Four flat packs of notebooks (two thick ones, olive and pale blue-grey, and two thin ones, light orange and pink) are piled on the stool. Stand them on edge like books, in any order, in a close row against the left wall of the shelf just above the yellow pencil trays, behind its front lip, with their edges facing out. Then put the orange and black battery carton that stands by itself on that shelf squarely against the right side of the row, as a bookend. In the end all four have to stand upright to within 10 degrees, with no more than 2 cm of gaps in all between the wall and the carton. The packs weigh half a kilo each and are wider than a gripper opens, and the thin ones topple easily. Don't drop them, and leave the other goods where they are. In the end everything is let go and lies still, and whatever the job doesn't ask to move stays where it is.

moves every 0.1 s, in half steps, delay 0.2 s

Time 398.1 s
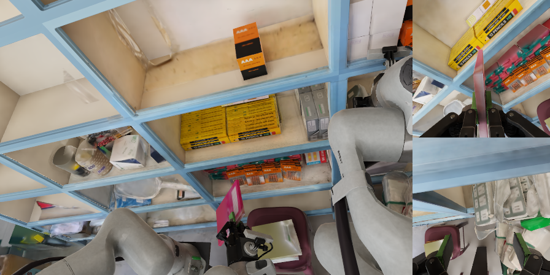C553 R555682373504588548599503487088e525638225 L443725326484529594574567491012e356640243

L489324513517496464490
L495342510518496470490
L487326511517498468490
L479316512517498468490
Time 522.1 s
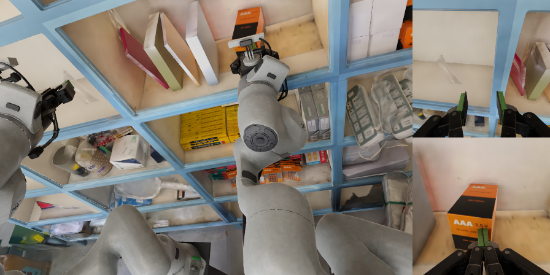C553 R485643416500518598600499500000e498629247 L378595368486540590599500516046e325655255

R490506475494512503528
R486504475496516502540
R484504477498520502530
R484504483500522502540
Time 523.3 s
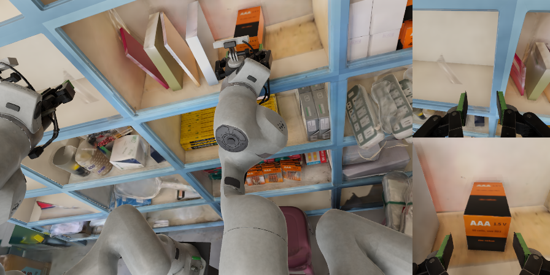C553 R480644417511521597599499490088e487638246 L378595368486540590599500516046e325655255

R505506492500512502500
R505506488500510504500
R505506486502510504500
R505506486502510504500
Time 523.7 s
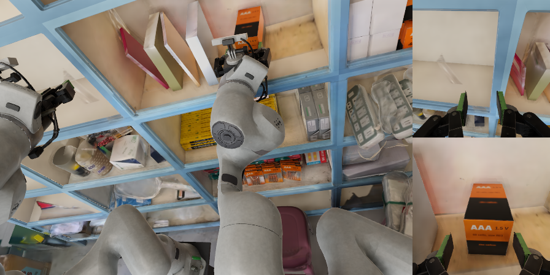C553 R479643419512521597599499488088e485638247 L378595368486540590599500516046e325655255

R505504488502510502500
R505500488502508500500
R505496492
R504496496
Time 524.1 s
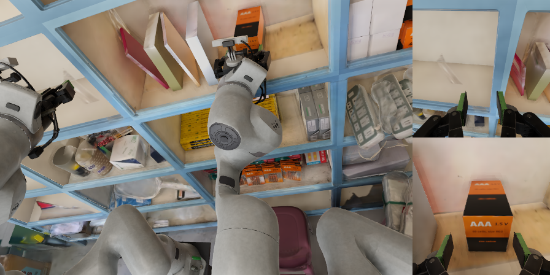C553 R479645418514522597599500485088e484640246 L378595368486540590599500516046e325655255

hold
hold
R500506502
R500506502
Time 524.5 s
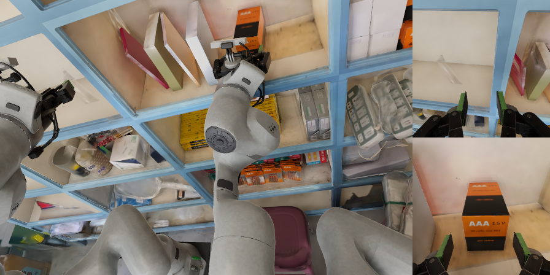C553 R480643417517520596599500483088e482643245 L378595368486540590599500516046e325655255

R500506502
R500506502
R498504502
R498504502
R496502500
R496502500
R496502500
R496502500
R496502500
R496502500
R496500500
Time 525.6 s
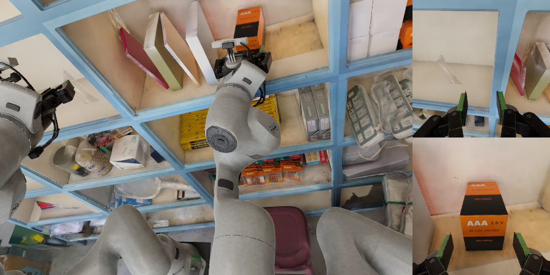C553 R480644417517521596598500483088e482643245 L378595368486540590599500516046e325655255

R496498500
hold
hold
hold
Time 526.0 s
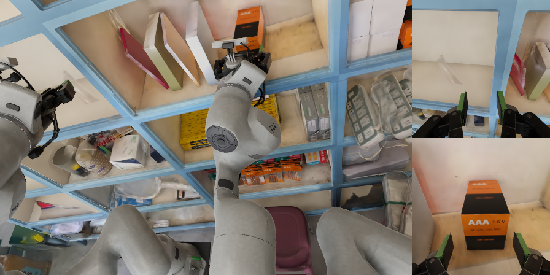C553 R480644417516521596599500483088e482643245 L378595368486540590599500516046e325655255

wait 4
R503498506
R503498512
R505496516
R505496516
R508494519
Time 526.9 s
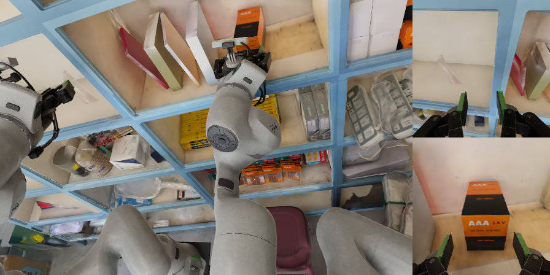C553 R480644417516521596599501484088e483642246 L378595368486540590599500516046e325655255

R508492523502504498500
R508490527
R506490526
R502492528
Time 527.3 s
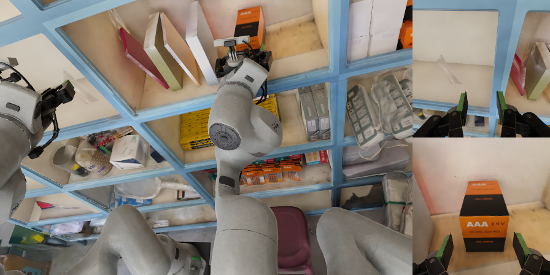C553 R481644418516522596599501484088e483641247 L378595368486540590599500516046e325655255

R499494532
R497496534
R497496532
R497496534
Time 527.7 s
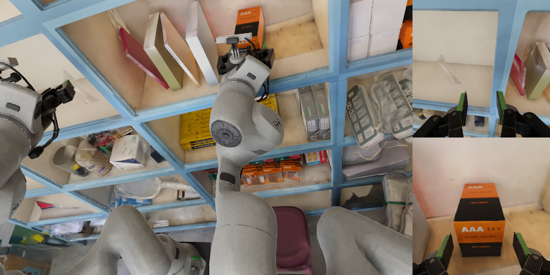C553 R483644420516521596599501483088e482640248 L378595368486540590599500516046e325655255

R497498534
R497498534
R497498534
R494498529
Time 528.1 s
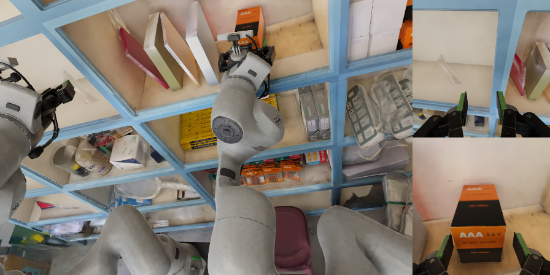C553 R483644422516521596599501483088e482639251 L378595368486540590599500516046e325655255

R494496523
R492496519
R491496517
R491496517
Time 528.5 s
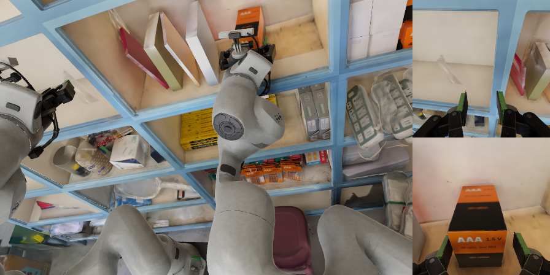C553 R484645424516521596599502483088e481638253 L378595368486540590599500516046e325655255

R493496517
R495496514
R497496512
R499498506
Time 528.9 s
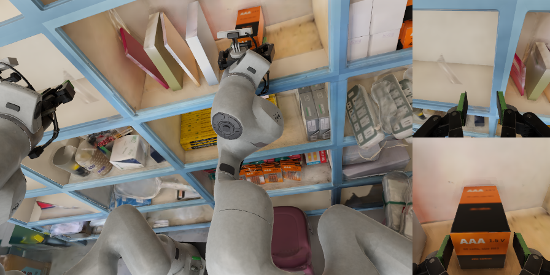C553 R483645425517521596599501483088e480638254 L378595368486540590599500516046e325655255

hold
hold
R500502496
R500502496
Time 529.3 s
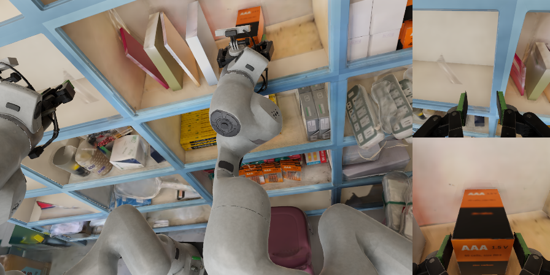C553 R483644427517520596598499483088e479639255 L378595368486540590599500516046e325655255

R500502496
R500502496
R500502496
hold
hold
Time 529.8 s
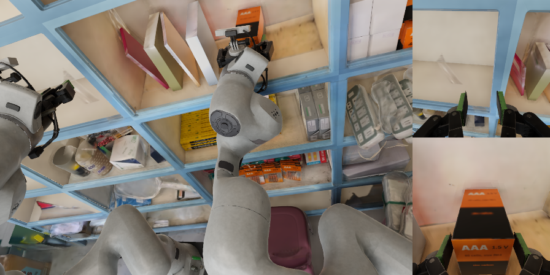C553 R483644427517520596598500482088e479639255 L378595368486540590599500516046e325655255

hold
hold
hold
hold
R504502498
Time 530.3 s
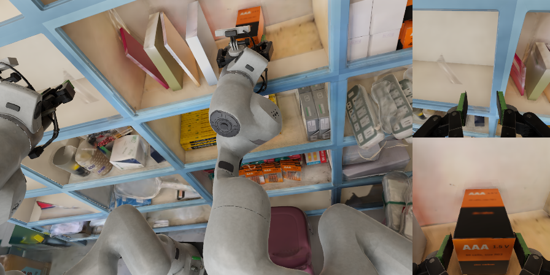C553 R482644426517520596598500483088e479639255 L378595368486540590599500516046e325655255

R504502498
R504502498
R504502498498502500460
R504502498500502500460
R504502498500500500460
R504500498500500500460
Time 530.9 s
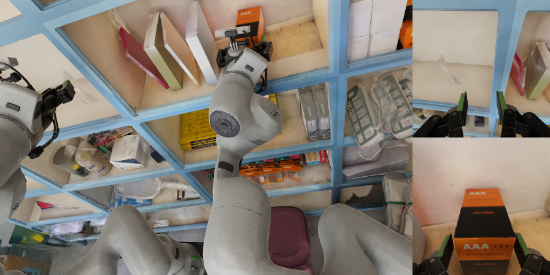C553 R482644426517520596598500483079e480639255 L378595368486540590599500516046e325655255

R502502500500500500460
R502502500500500500460
R502502500500500500460
hold
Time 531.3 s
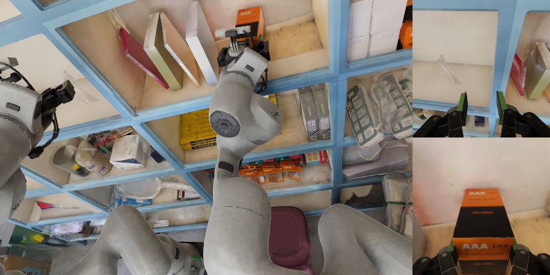C553 R482644426517520596598500483068e480638255 L378595368486540590599500516046e325655255

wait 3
R500488480
R499474462500498500490
R496474436500492500490
R491472416500486498490
R488472405502480496490
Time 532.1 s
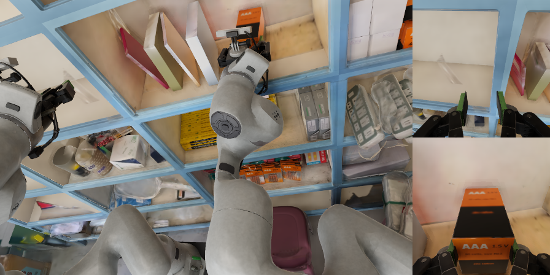C553 R483644423516522596599502483068e483638251 L378595368486540590599500516046e325655255

R487472401503478494490
R483472401505480494490
R482470403507480493490
R465470419509486493490
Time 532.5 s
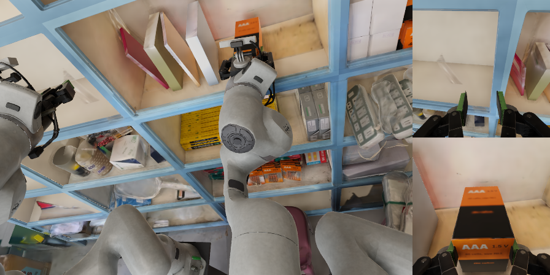C553 R481644412506525597600503493068e494636242 L378595368486540590599500516046e325655255

R452468432511490493490
R438468453511496491490
R431468470509502493490
R432468482510504495490
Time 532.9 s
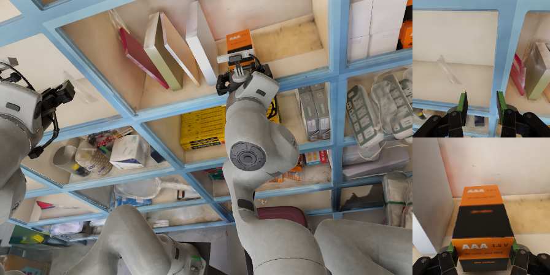C553 R476645402497525597600503502068e503637233 L378595368486540590599500516046e325655255

R431468490508504495490
R437468495508502497490
R444468499508502497490
R446468501508502497490
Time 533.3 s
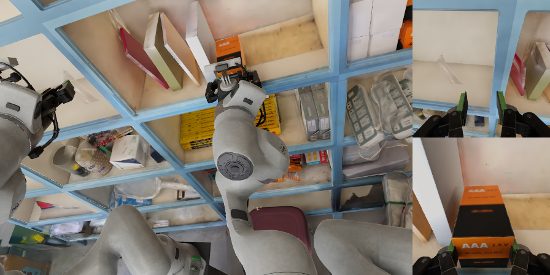C553 R467645399496524597600501504068e502640231 L378595368486540590599500516046e325655255

R446468501508502499490
R444468501508502499490
R438468499508500499490
R434468498508500499490
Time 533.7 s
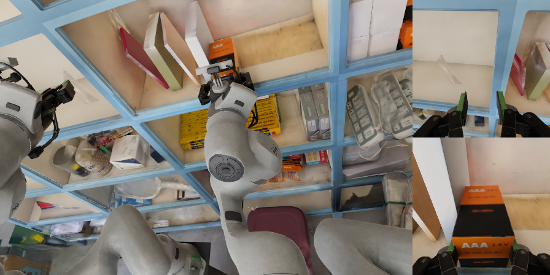C553 R464645399496524597600501504068e500641232 L378595368486540590599500516046e325655255

R430468498508498499490
R428468498508498499490
R428468498508498499490
R426468498508498499490
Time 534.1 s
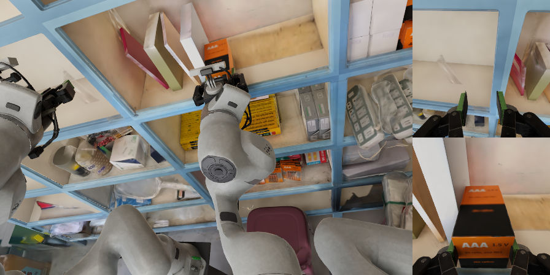C553 R459645400495524597600500505068e498642232 L378595368486540590599500516046e325655255

R426468498506498499490
R424468499506498499490
R421468497506496501490
R420470499508496501490
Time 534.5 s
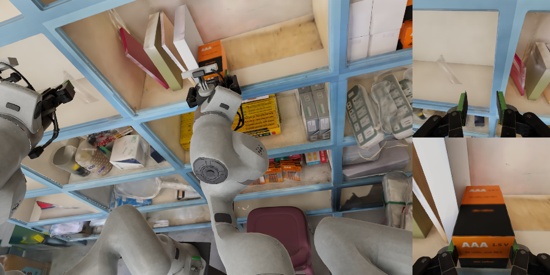C553 R455645400495524597600500505068e496642233 L378595368486540590599500516046e325655255

R418470499508496501490
R416470499508496501490
R414470499508496501490
R410472500508496501490
